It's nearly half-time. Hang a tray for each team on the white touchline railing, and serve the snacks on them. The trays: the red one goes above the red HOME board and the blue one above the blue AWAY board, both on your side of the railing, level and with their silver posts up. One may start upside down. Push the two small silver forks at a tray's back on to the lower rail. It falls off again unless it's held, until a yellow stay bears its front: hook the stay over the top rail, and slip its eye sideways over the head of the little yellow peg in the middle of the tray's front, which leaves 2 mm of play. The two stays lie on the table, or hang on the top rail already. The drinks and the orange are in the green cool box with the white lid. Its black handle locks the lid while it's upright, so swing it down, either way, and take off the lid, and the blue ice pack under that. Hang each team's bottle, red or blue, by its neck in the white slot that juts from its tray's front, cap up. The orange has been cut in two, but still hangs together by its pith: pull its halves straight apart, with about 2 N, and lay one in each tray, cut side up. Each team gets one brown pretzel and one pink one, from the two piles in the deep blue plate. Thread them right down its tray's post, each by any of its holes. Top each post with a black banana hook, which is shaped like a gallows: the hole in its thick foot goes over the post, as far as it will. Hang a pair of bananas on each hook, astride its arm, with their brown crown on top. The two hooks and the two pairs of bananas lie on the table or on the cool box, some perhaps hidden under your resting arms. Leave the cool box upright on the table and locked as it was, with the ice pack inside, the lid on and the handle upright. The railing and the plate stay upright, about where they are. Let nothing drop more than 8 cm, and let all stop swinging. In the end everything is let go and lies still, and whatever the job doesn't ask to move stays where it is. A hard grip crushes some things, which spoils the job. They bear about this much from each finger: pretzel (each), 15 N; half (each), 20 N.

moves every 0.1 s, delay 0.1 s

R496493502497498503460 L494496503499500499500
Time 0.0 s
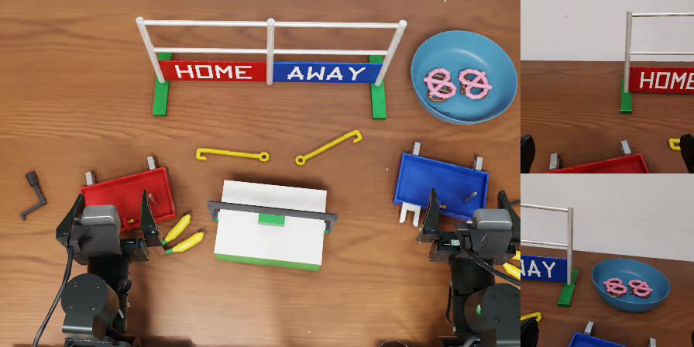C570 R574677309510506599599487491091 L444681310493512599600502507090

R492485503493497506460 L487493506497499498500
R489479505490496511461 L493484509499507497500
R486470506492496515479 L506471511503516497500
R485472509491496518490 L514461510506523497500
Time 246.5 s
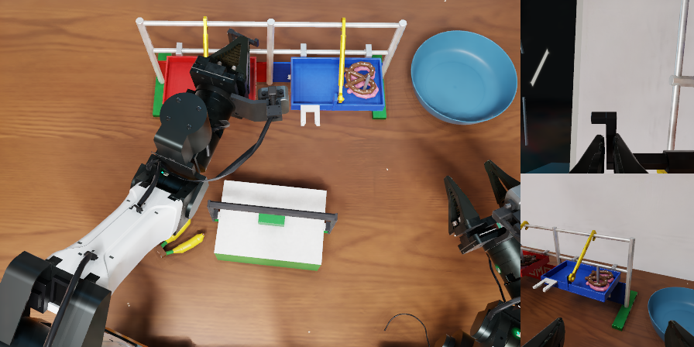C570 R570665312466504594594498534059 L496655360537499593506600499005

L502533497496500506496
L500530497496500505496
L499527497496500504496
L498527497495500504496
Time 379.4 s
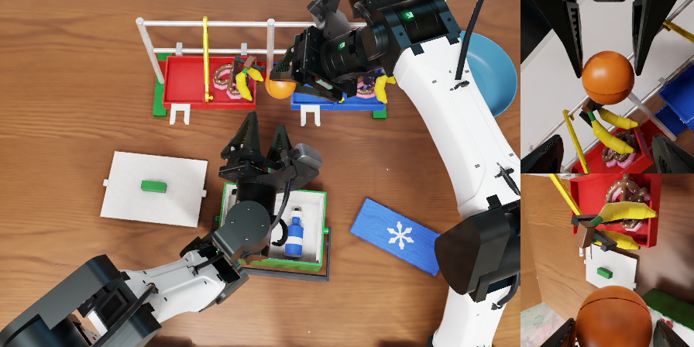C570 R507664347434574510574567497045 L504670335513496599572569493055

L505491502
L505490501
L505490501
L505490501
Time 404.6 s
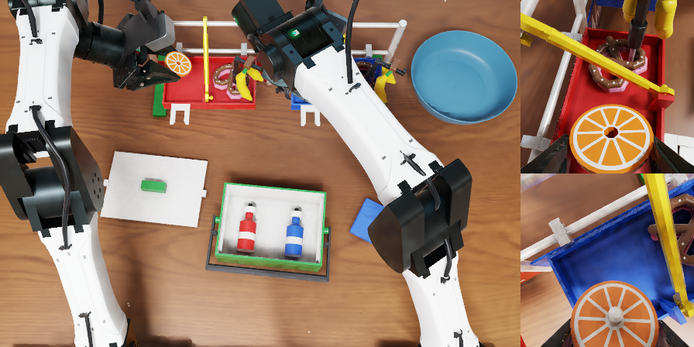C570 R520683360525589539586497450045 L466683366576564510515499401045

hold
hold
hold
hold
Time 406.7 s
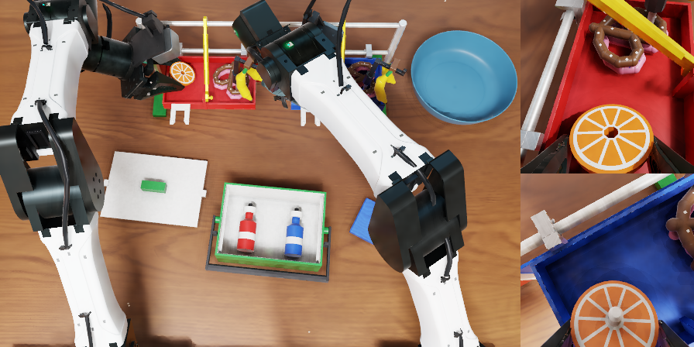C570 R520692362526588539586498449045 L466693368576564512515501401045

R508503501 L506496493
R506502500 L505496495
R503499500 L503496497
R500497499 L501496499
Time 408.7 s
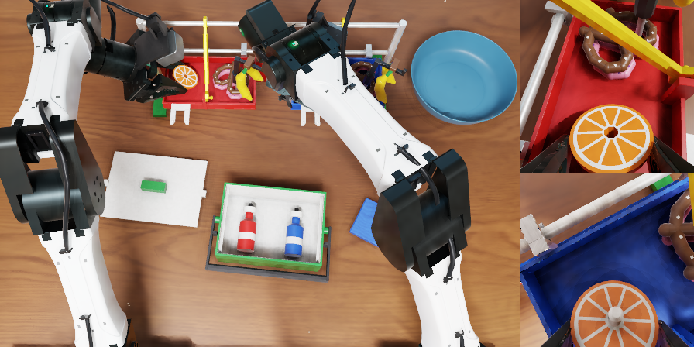C570 R522693362526589538586497449045 L468693366575565511515499401045

R500500500500500500514 L500499501501500499514
R500500500500500500509 L500499501501500499509
hold
hold
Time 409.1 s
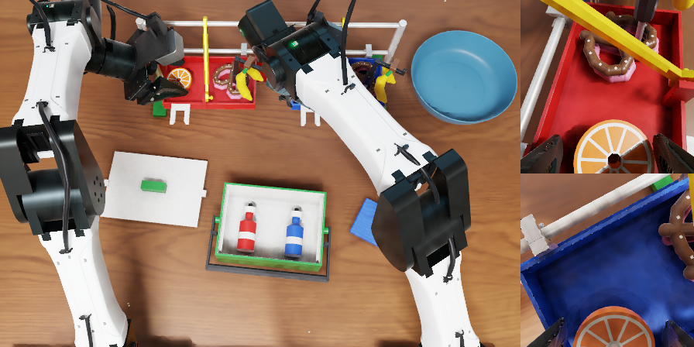C570 R522693362526589538586497449055 L468692366576564511515499401055

hold
hold
hold
R497496498501499500500 L494498500499499501500
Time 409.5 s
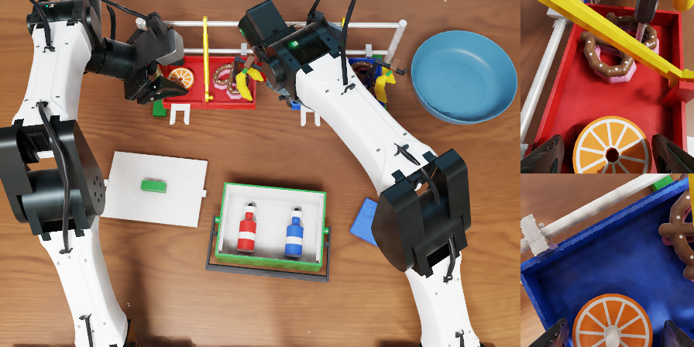C570 R522693362526589538586497449054 L468692366576564511515500401055

R494492495 L489495499
R493488493 L487492499
R494487492 L484492500
R492485492 L484494500
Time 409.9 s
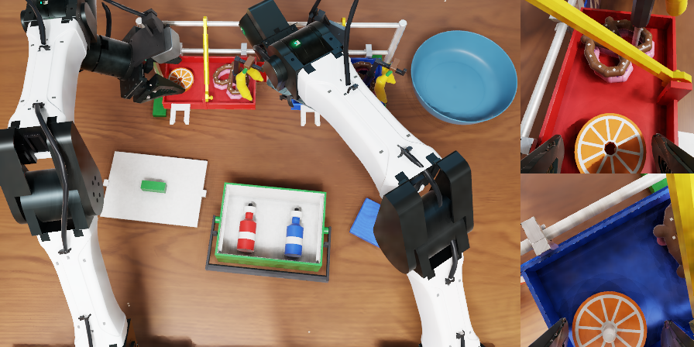C570 R522691361526589538586496449054 L466690366576564511515500401055

R490482494 L485495500
R489479494 L486496499500499501500
R489479494502500502500 L487498499
R489483493 L489499499499497500500
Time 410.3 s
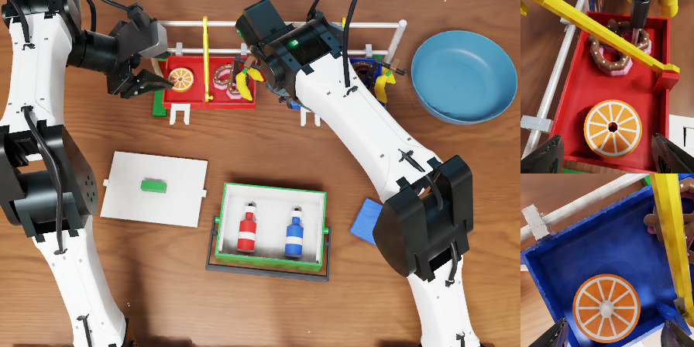C570 R521688358527589537586495450054 L462686366575564513516501401055

R489487494502499502500 L491496499499497500500
R489491492 L492495498499496500500
R491493493500499501500 L494496498499496500500
R493496494 L495499497498497500500
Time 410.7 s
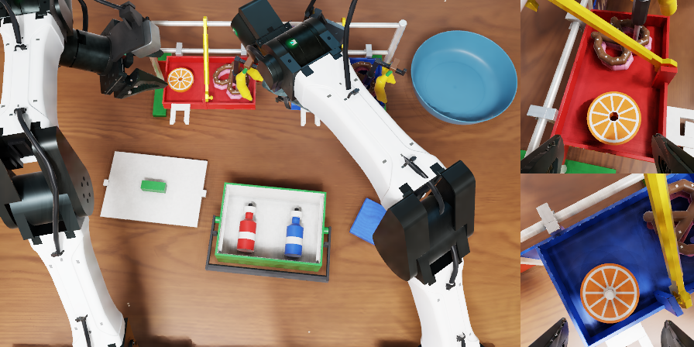C570 R520685357526589538587496450054 L460683366575564515517503402055

R493498496 L497504496496497499500
R493497498 L497508496495498499500
R493497498 L497509496495498499500
R493497498 L497508497495498499500
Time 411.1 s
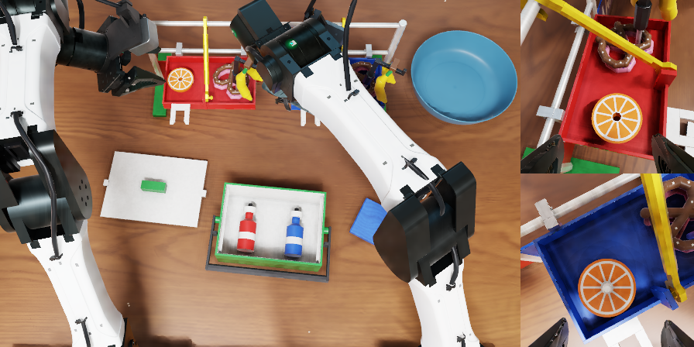C570 R520685356526589537587495450054 L460682366575564517518505402055

R493498499 L498507497495498499500
R495500499 L499506498496499500500
R498502500 L500506499
R500503500 L500505499
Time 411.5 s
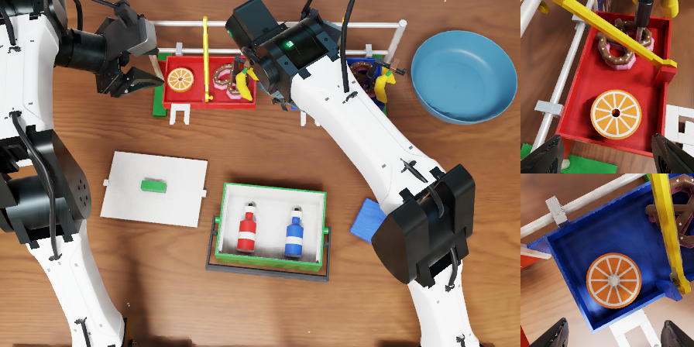C570 R518683355525589538587497451054 L459682365575564517520503402055

R500503500 L500505500
R500503500 L500505500
R500503500 L500505500
R500503500 L500505501
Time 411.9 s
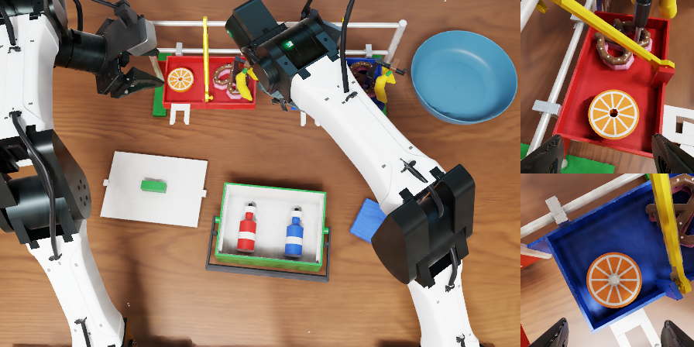C570 R518683355525589538587497451054 L459682365575564517520502402055

R500503500 L500505501
R500502500 L500505501
R500502500 L500503501
R500502500 L500501500
R500502500
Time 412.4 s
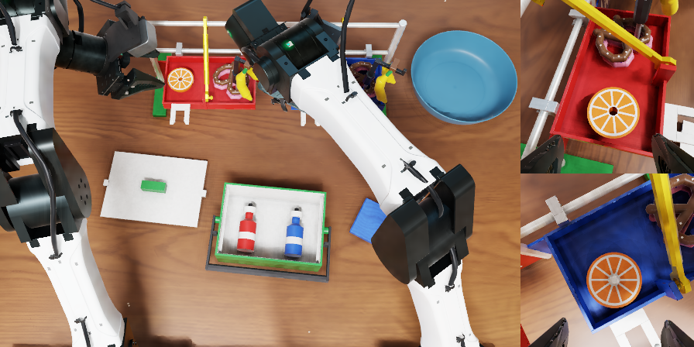C570 R518683355525589538587497451054 L459684365575565516520501402055

R500502500
R500502500
R500502500
R500502500
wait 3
R498502491498498499495 L498495499501499500500
R496503482496496499495 L496492497502497500500
R495507468493494499495 L495489495501496500500
R497508458491493499495 L494485494501495499500
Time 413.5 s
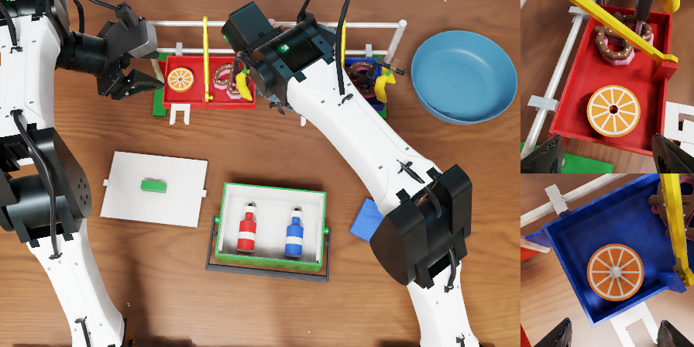C570 R517686353526590536588494452050 L459685365574565516521500402055

R498499458493493501495 L494479495503495500500
R498496458494493502500 L494478495504495500500
R499498458494493503500 L495479494504495500500
R498503459493493503500 L495481494503495500500
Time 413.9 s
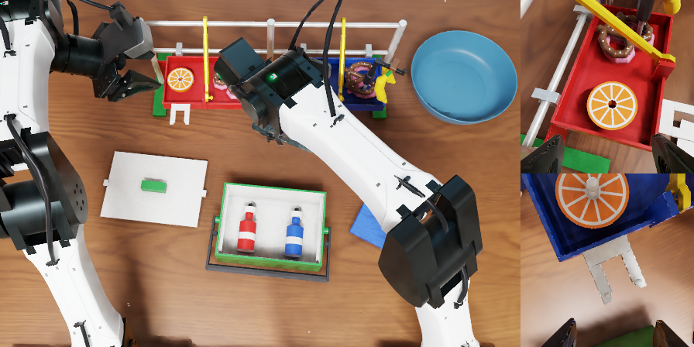C570 R516690339526593527591487460045 L457683364574565519525500403055

R497506458492492503500 L493477489503494499500
R497508458491491503500 L492473484504492499500
R497508459491491503500 L491470482504491499500
R495508460490491503500 L491466480505488498500
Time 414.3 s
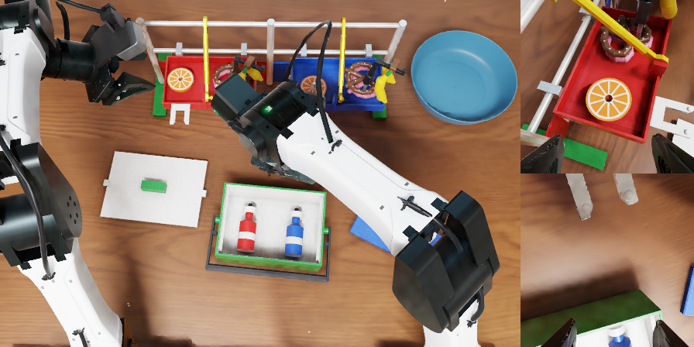C570 R515695325524595519593483468045 L455679362572565525531502405055

R493509459489490503500 L490466480505486497500
R493509462490491503500 L491470480504486496500
R497511461488491502500 L492471479504485495500
R501513461487492502500 L494474476504484494500
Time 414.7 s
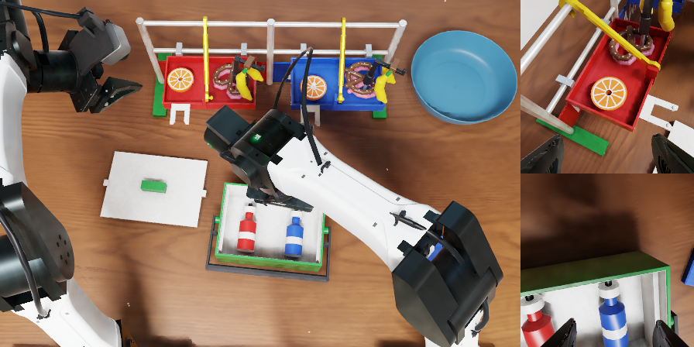C570 R512701312523597508596479480045 L450670356567562541545510411055

R502512464487493502500 L495476476502485493500
R499513471490493504500 L495475471503483492500
R494513478493493506500 L495477468505482491500
R496508484495495505500 L497479461506480488500
